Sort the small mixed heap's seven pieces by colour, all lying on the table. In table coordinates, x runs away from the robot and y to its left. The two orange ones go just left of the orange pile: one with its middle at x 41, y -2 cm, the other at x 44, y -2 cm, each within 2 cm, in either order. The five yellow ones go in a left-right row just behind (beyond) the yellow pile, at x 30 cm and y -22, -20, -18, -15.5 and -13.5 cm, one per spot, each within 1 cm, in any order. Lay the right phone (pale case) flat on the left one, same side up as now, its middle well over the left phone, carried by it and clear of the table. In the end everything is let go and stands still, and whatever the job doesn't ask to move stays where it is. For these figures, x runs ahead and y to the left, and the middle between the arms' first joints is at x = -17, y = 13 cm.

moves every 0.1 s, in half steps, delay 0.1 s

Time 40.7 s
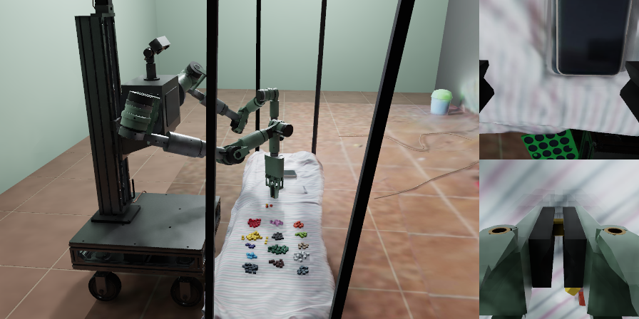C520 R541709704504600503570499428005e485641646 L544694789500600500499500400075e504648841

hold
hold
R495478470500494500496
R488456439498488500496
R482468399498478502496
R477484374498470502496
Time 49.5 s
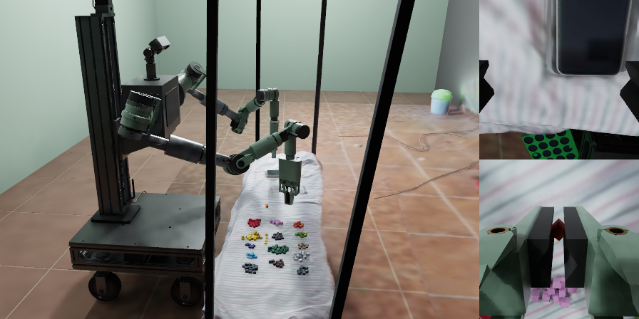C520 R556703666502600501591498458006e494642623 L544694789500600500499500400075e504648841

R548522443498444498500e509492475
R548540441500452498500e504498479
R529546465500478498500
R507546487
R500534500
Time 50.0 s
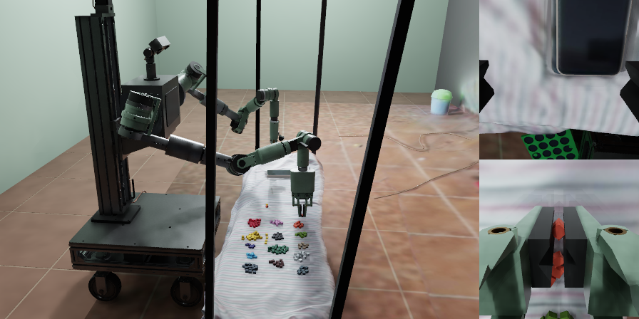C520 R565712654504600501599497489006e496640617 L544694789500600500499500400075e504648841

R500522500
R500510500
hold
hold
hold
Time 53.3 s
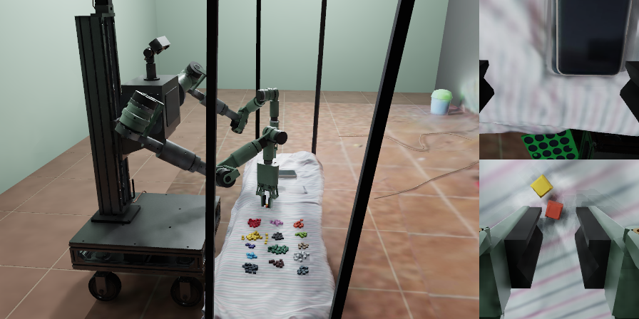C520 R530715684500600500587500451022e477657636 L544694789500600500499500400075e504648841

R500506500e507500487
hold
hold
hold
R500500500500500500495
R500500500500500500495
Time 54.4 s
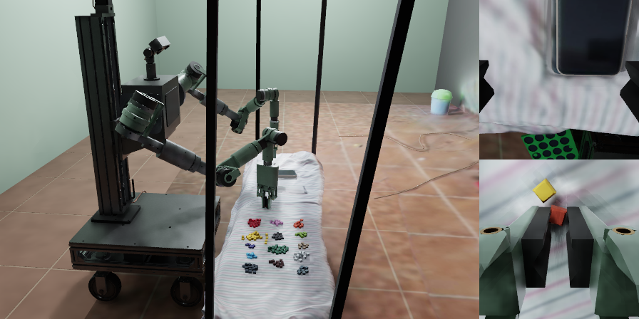C520 R530716685500600500587500451010e478657635 L544694789500600500499500400075e504648841

R498498500500500500495
R498500500500500500495
R500500500500500500495
R500500500500500500495
R500474500500500500506
R500448500
R500466500
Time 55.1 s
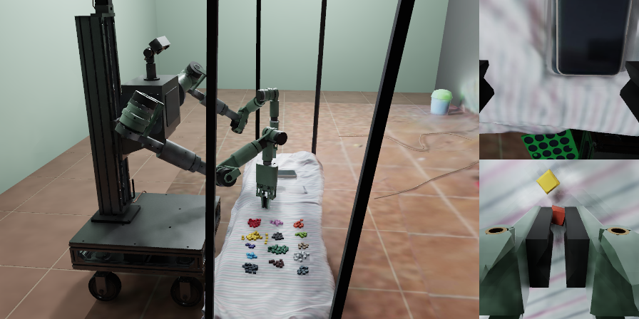C520 R529712684499600499588500452007e478656635 L544694789500600500499500400075e504648841

R502492502
hold
hold
R516478482500520500500
R533458465500540500500
R545466449500554500500
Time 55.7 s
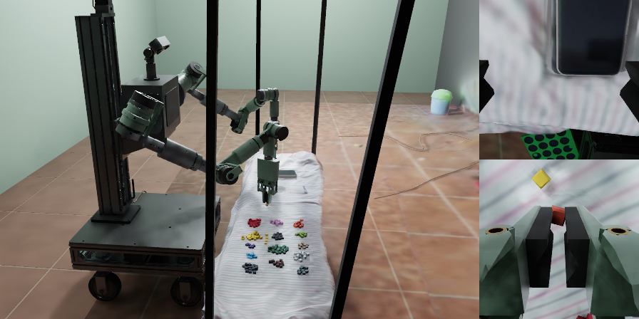C520 R533706681499600500579501439007e481654634 L544694789500600500499500400075e504648841

R551480445500564498500
R549490445500566498500
R547496447500566500500
R549500445500566500500
R550502443500566500500
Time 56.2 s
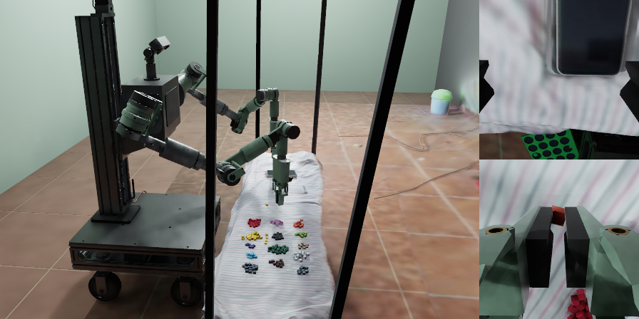C520 R546703666500600500527500404007e485650630 L544694789500600500499500400075e504648841

R552520440500560500500
R554538438500554500500
R532546463500528500500
R509548487
R500536500
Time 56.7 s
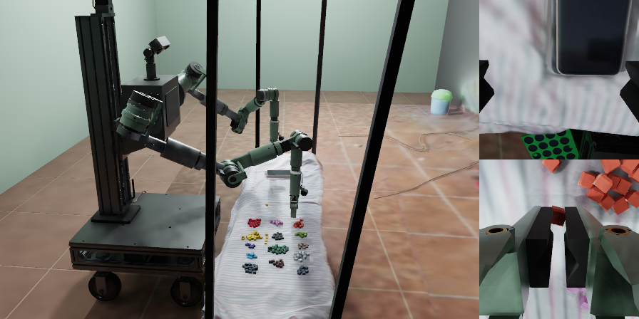C520 R557712654500600500489500401007e488648626 L544694789500600500499500400075e504648841

R500524500
R500512500
hold
hold
hold
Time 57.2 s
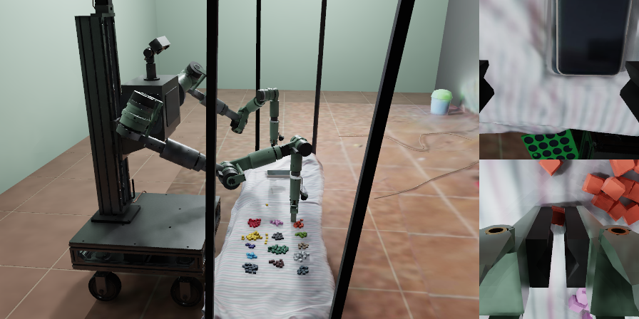C520 R557715654500600500489500401007e488649626 L544694789500600500499500400075e504648841

R500498500500500500514
R500500500500500500510
R500500500500500500507
hold
hold
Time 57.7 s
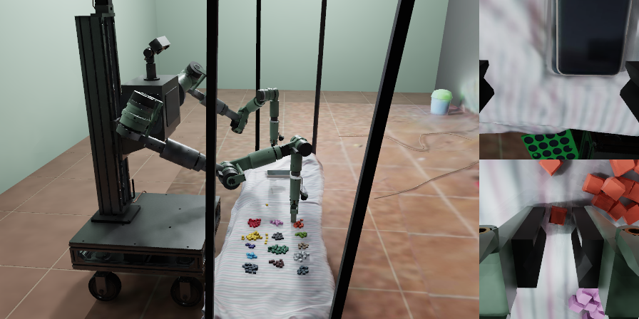C520 R557715654500600500489500401017e488649626 L544694789500600500499500400075e504648841

hold
R500482500
R500464500
R482446522500496500500
R464430544500490500500
R441454572500484500500
R427482590500480500500
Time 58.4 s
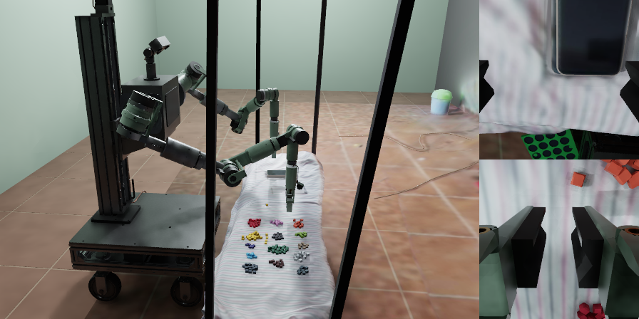C520 R550702663501600500496500400017e486648631 L544694789500600500499500400075e504648841

R419496597500478500500
R419500597500478500500
R427508590500482500500
R434516579500486500500e471514529
R460526544500492500500e486514503
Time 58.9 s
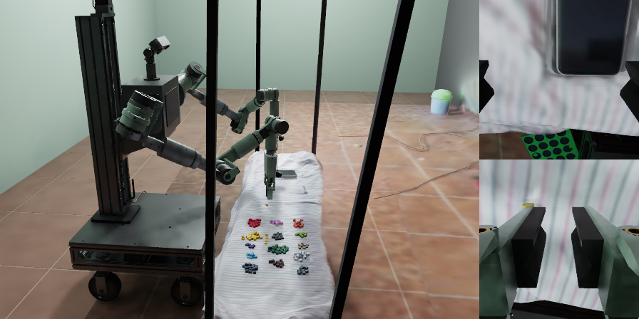C520 R529704687500600499514499401017e477653642 L544694789500600500499500400075e504648841

R484534518
R496522504
R498506500
hold
hold
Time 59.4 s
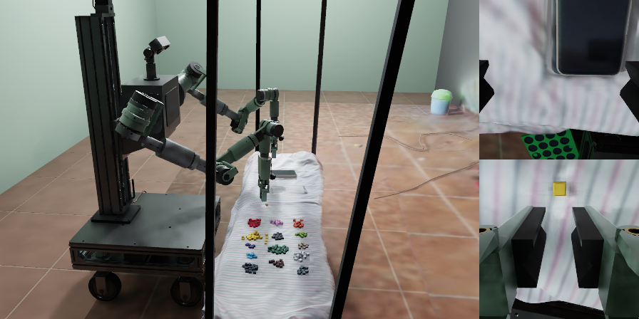C520 R526708690499600500516500401017e475655643 L544694789500600500499500400075e504648841

hold
R516512502500500500506
R533526505500502500506
R522532502500502500505
R510532501
R502526500e507504485
R498516500e508502483
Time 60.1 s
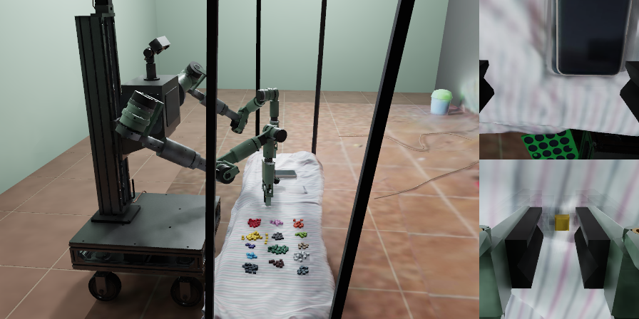C520 R531716691500600500515500401021e476654643 L544694789500600500499500400075e504648841

R500506500
hold
hold
hold
R500500500500500500479
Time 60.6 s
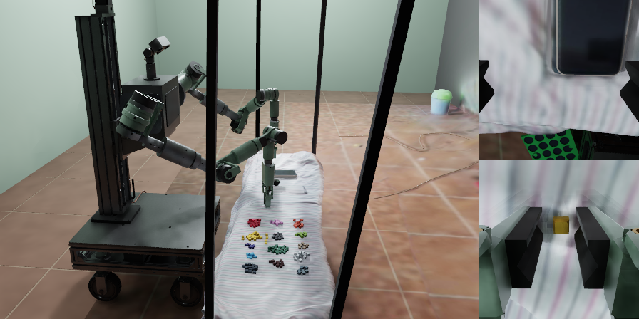C520 R531716691500600500515500401021e477654641 L544694789500600500499500400075e504648841

R500500500500500500479
R500500500500498500488
hold
hold
hold
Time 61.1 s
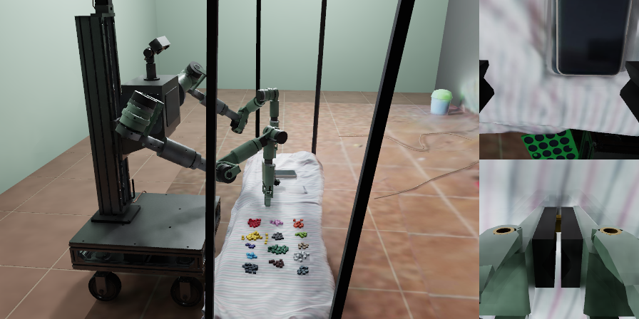C520 R531716691500600500516500401003e477654641 L544694789500600500499500400075e504648841

R498474500
R500448500
R500466500
R500492502
hold
hold
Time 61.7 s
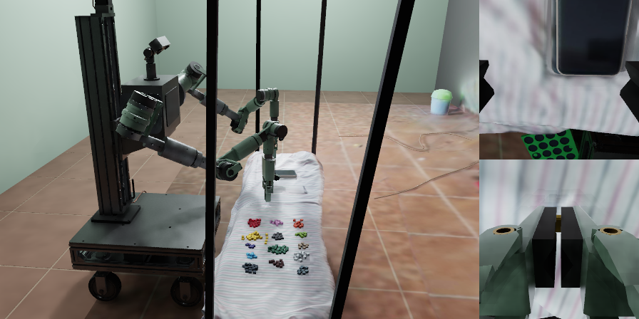C520 R531710690501600500516499401003e479652640 L544694789500600500499500400075e504648841

R499478474500486500498
R497456448500472500498
R493466416500454500498
R495482396500440500498
R493494394500438502498
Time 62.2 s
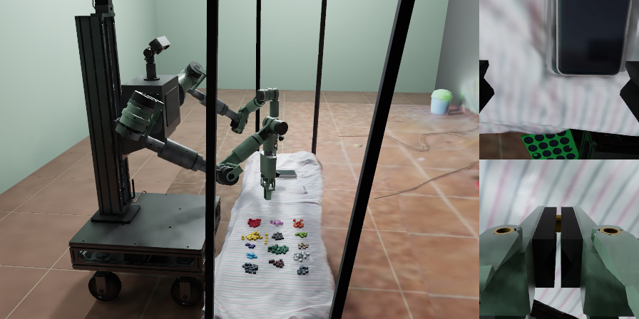C520 R530703674500600500549500413003e481655628 L544694789500600500499500400075e504648841

R496498398500436500498
R494500404500436500498
R496502402500436500498
R494502398500434500498
R493504390500436500498
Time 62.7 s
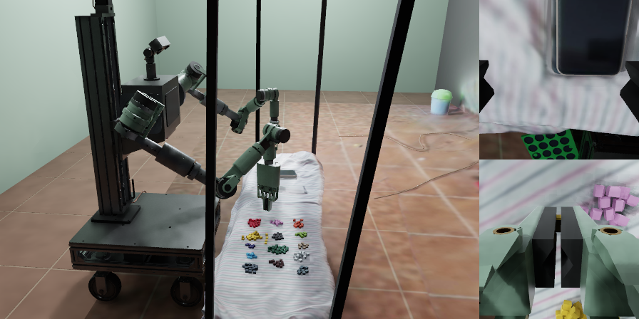C520 R529703648500600501592500460003e482659602 L544694789500600500499500400075e504648841

R493524394500448500498
R496542398498460500498
R496548440498480500498
R498550480
R498536498
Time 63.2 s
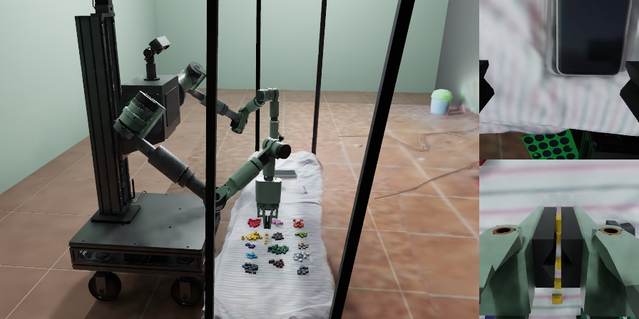C520 R527712629500600500600500490003e478661582 L544694789500600500499500400075e504648841

R500522500
R500512500
hold
hold
hold
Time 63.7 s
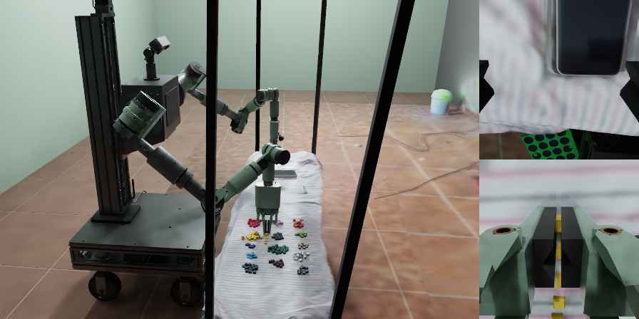C520 R527715629500600500600500490003e476662582 L544694789500600500499500400075e504648841

R500500502500500500514
R500500502500500500511
R500500500500500500509
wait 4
R500480500
R500458500
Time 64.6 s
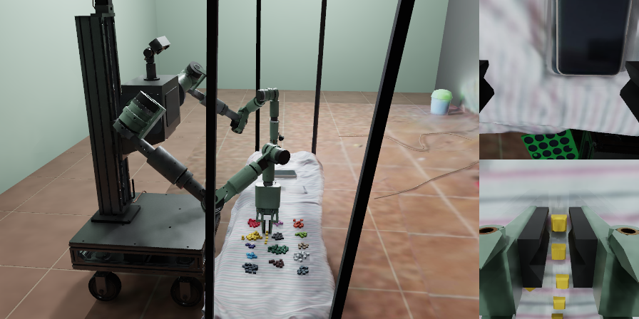C520 R527715628499600499600501490013e477661582 L544694789500600500499500400075e504648841

R489424487
R478394478
R471410471
R466434465
R480468478
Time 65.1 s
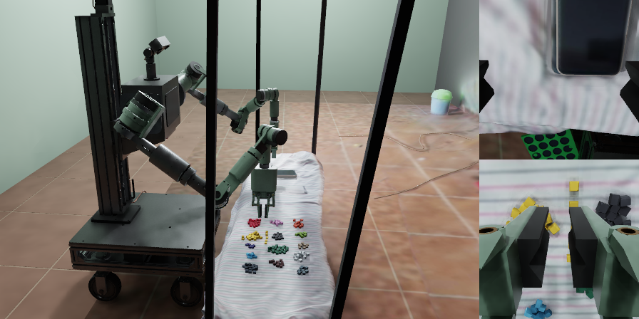C520 R521693623500600499600500491013e481657580 L544694789500600500499500400075e504648841

R495494494
hold
hold
hold
hold
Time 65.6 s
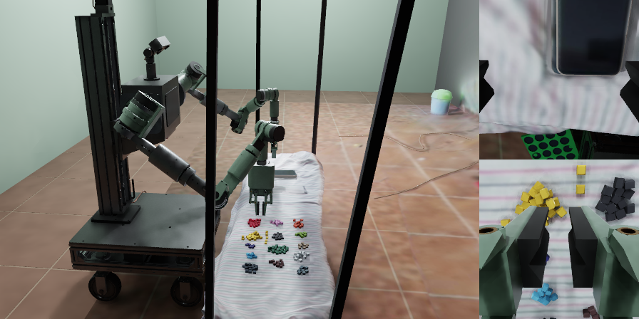C520 R520692622500600500600500490013e481656578 L544694789500600500499500400075e504648841

hold
hold
hold
hold
hold
